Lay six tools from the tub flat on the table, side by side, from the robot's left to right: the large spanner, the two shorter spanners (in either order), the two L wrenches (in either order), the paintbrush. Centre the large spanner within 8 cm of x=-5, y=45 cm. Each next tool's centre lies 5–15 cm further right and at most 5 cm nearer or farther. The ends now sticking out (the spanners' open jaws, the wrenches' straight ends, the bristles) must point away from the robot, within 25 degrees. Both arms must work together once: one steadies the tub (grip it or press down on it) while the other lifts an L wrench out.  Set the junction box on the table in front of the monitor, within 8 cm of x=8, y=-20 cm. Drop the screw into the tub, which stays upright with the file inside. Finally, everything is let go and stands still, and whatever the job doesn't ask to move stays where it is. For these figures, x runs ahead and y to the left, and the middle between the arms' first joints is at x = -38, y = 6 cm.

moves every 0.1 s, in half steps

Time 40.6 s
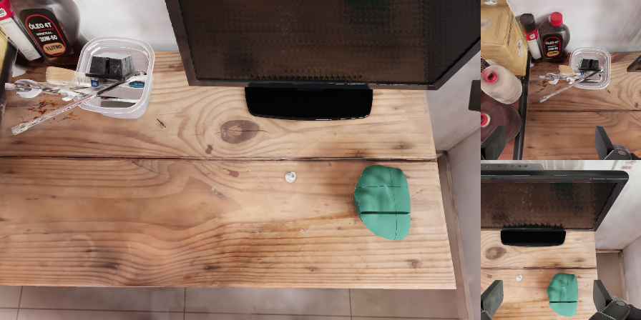C572 R567593300498587549600502499089e555546149 L398594300499587549600502499089e419546150

R489526508494496499460
R477552518488492498460
R468568527483490497460
R481538521491494497463
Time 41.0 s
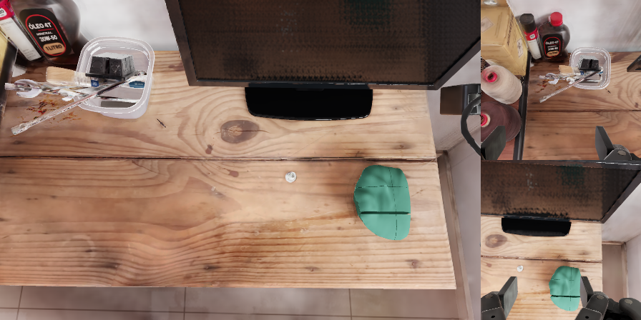C572 R562603303497591541600501504061e557539156 L398594300499587549600502499089e419545151

R484532515492494499473 L507522519496500501495
R480544513489492498484 L516542538492500501495
R471566521486490498494 L523556555492500501500
R481542521491494497500 L516532538
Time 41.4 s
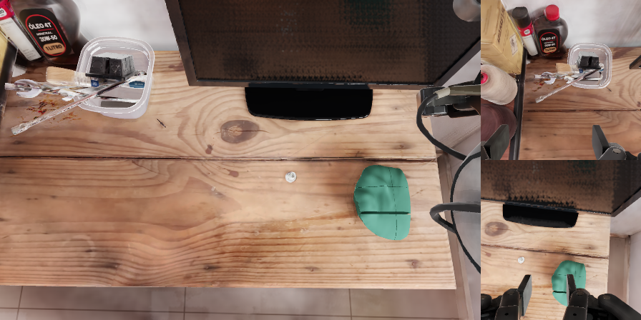C572 R558613306497594534600500510039e559532166 L401602308498589545600503498084e417536160

R483534517492494499500 L511528531496500499500
R478542516488492498500 L516536534492502499500
R469564521484490499500 L522554551490502502500
R481540521491494497500 L517534540
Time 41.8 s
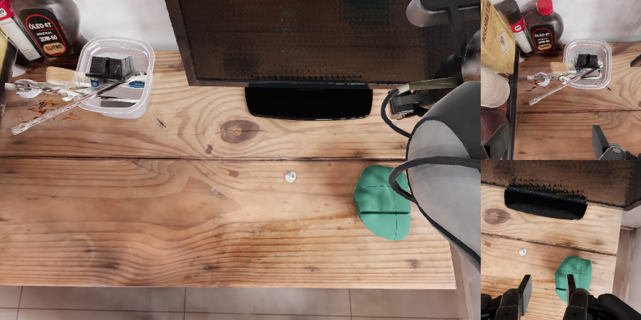C572 R554622309497597525599499515039e559525177 L404610314499591541600503497084e416528171

R482536515494494499500 L511528533496500501500
R478544512489492498500 L514536534494500499500
R471566519486490498500 L522554551490500500500
R479542522492494499500 L517536540
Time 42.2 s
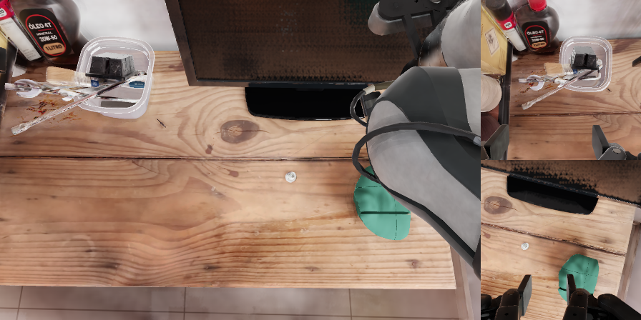C572 R550633312497598518598499521039e559520190 L407618322499593536600503497084e415522185

R482536513494492499500 L513526532496500501500
R477544506494490499500 L513534532494500501500
R470566513489488498500 L520556549490502502500
R481544517494492499500 L513538540
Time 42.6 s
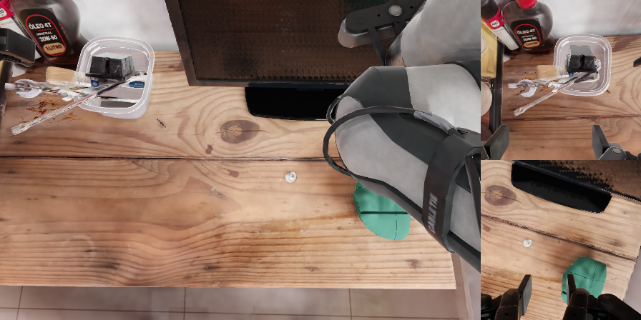C572 R545644314498599511596499528039e557518205 L411628331498595531600503495084e415518202

R482536511494494499500 L509528533496500501500
R476544504496490499500 L513534532494500501500
R468568505493486497500 L520554549490500502500
R480548511496492499500 L513538540
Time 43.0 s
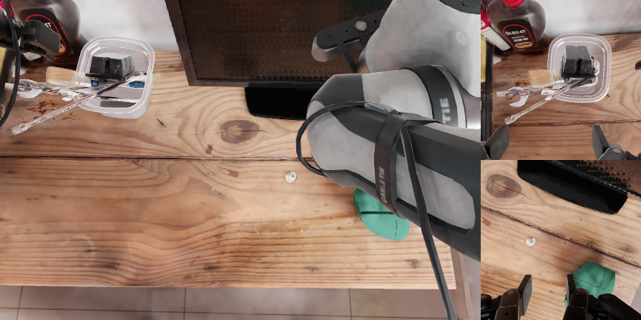C572 R540654315499600507594499535039e554518217 L414636338498596526600503495084e414518216

R483538507496492501500 L509530533496500503500
R478542502496488501500 L511534533494500503500
R467566499496486499500 L520554549490500502500
R479548507498492498500 L513538540
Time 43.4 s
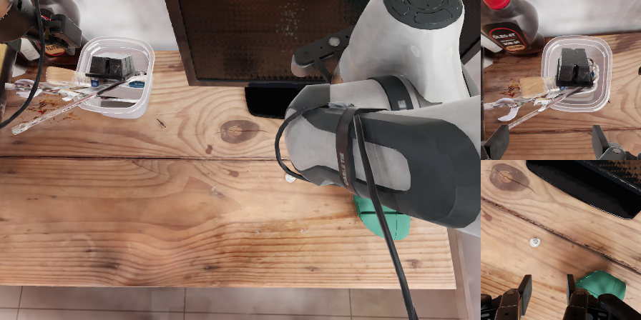C572 R536663315499600504591499542039e551519226 L417643345497597522600504494084e414519229

R481540505498492500500 L509530533496500501500
R478546500498488500500 L514534534494500501500
R469568497498486500500 L520554549490502502500
R478550502500490500500 L514540538494502501500
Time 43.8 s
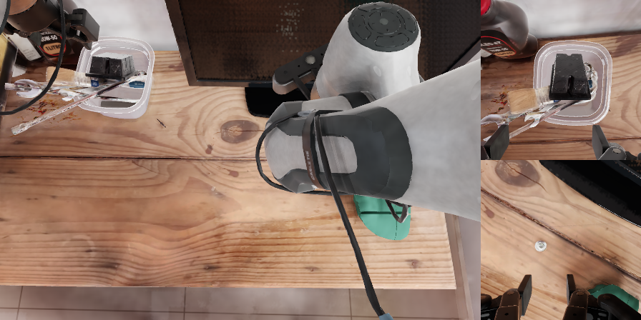C572 R531674315499600503587500549039e547522237 L420652353497598518600504493084e413523242

R482540503500492500500 L511530533494500501500
R476544500498488498500 L513532532492500501500
R469564499498486498500 L520550547490500502500
R478548504500490500500 L514540538
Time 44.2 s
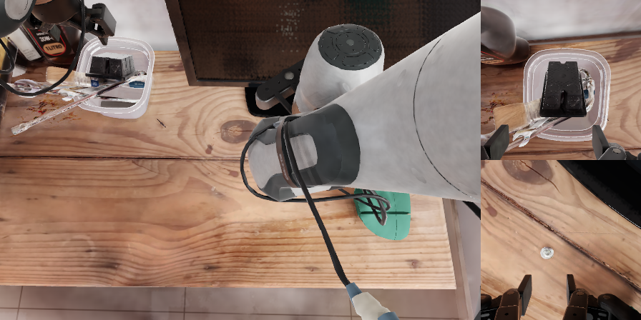C572 R526686315500600501582499557039e542527248 L424661361497599512600504493084e413530255

R488532502500492500500 L506524525496500503500
R488526498498492500500 L505518519
R484534499498494500500 L510526523496500501500
R487530504500496500500 L507526521496500501500
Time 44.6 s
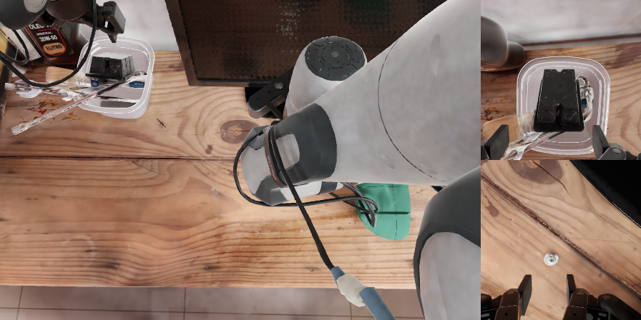C572 R524692315500600500580500561039e539530253 L425666365496599510600504492084e413534261

R490518502500496500500 L503514516
R492512499 L504508512496500501500
R492514499500496500500 L504512510
R494516501 L502512512
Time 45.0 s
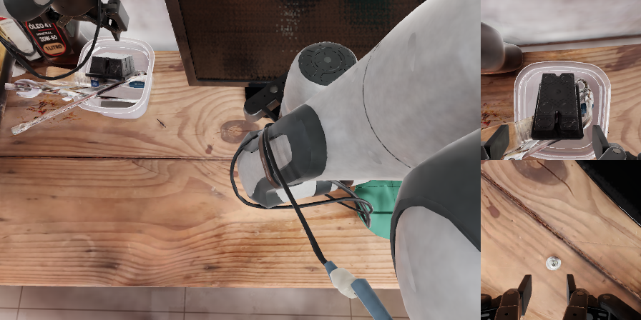C572 R522694315500600500578500562039e538532256 L426668368496600508600505492084e414537264

R494516501500496500500 L504512512
R494514501 L506510509498500500500
R494508501 L503508506
R496504501 L500504502
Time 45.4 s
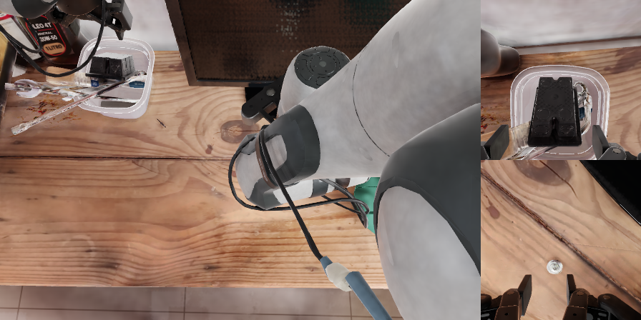C572 R521697315500600500577500564039e537534258 L427670369496600507600504492084e414539266

hold
hold
hold
R503520495 L498530498
R509538492500498500500 L496560499
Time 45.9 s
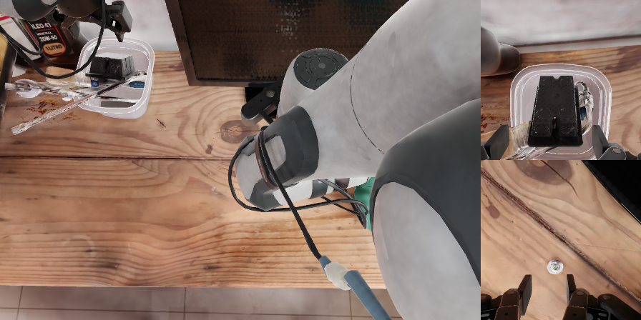C572 R522699314500600500577500564039e537535259 L426673369496600507600505492084e414540268

R509544494 L496570503
R510542496 L497564507
R508538497 L497550507
R507536495 L499546506
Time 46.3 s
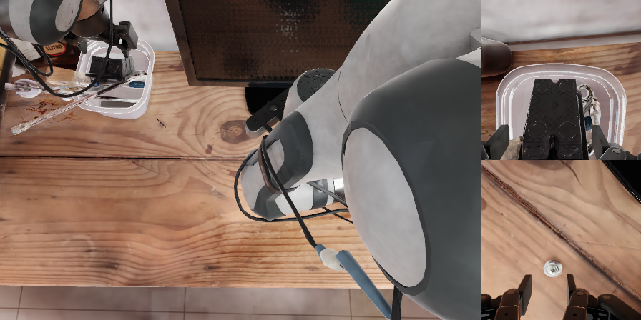C572 R524708313500600500577500564039e536541266 L426686369496600507600504492084e414546273

R504534499 L499536506
R500530502 L499522506
R498528502 L499516504
R500524502 L501516504
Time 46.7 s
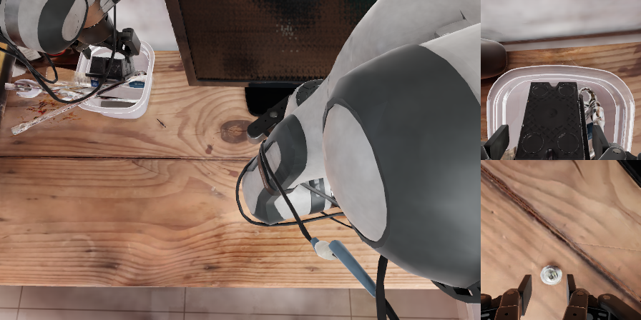C572 R524713313500600500577500564039e535545270 L426691369496600507600505492084e414549276

R500518502 L499514504
R500510500 L499506504
R498510500 L501508504
R498512500 L500512502
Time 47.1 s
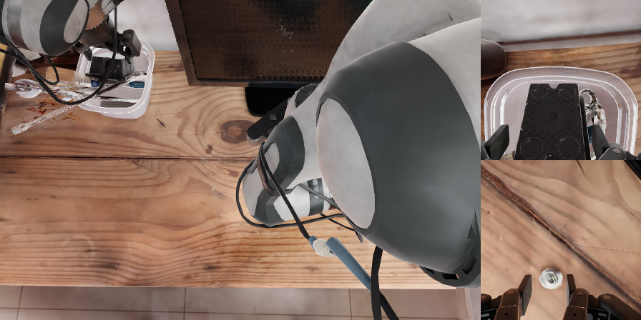C572 R524716313500600500577500564039e535548272 L426693370496600507600505492084e414550277

R500516502 L500518502
R500514502 L499516504
R500510502 L499512504
R500504500 L501506504
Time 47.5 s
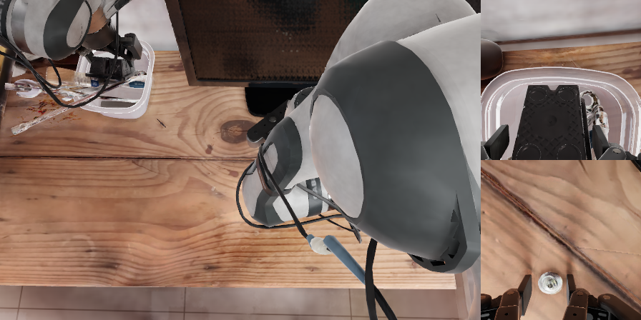C572 R524718313500600500577500564039e534550274 L425695370496600507600504492084e414552278

hold
hold
hold
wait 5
R500500500500500500461 L500500500500498500460
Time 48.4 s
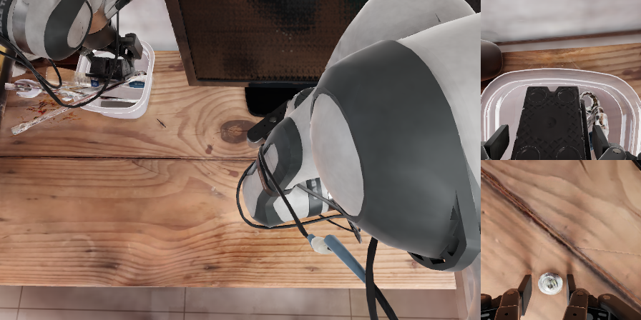C572 R524719313500600500577500564038e534550274 L426695370496600507600505493083e415552278

R500500500500500500461 L500500500500498500460
R500500500500500500463 L500500500500500500460
R500500500500500500474 L500500500500500500460
R500500500500500500476 L500500500500500500460
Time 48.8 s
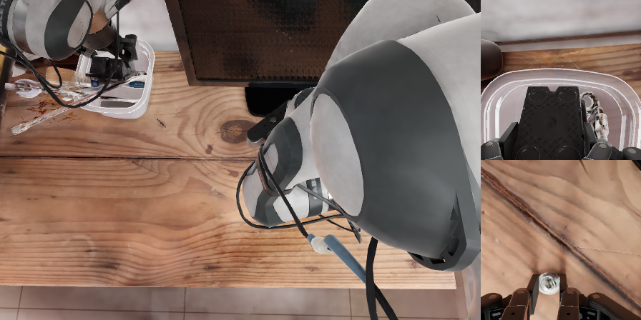C572 R524719313500600500577500564024e535550274 L426695370496600507600505493068e415552278

R500500500500500500476 L500500500500500500460
R500500500500500500476 L500500500500500500460
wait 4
R502472500 L500474500
R502442498 L500450500
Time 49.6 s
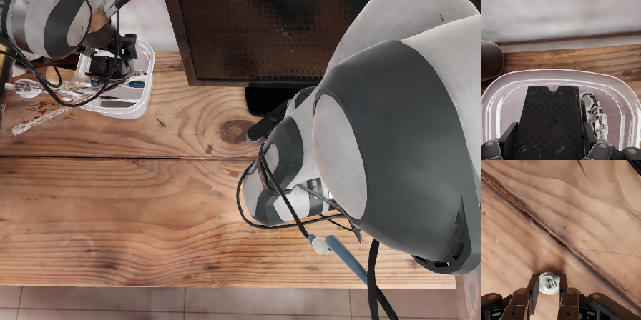C572 R524716313500600501577500564024e535547272 L425693371496600508600505493068e415551277

R513412496 L499424494
R526406496 L501422484
R538410498 L501420471
R540410500 L501412467
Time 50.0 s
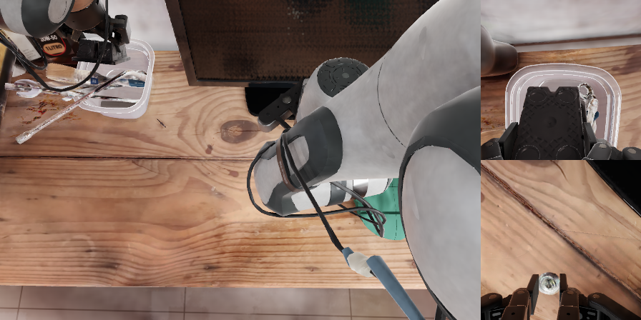C572 R530697313500600501577500564024e541534259 L425676368495600508600505493068e414541269

R522446496 L499428472
R505484495 L501456480
R495510497 L502482488
R498504502 L502482489
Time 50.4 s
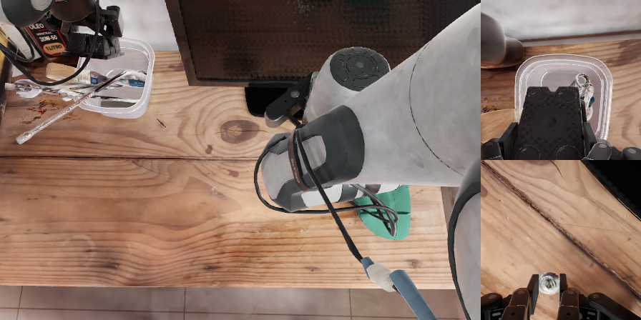C572 R531693313500600500576500564024e543530254 L425667365496600508600505493068e414535262

R500496502 L500476490
L500480490
L501486492
L501486492
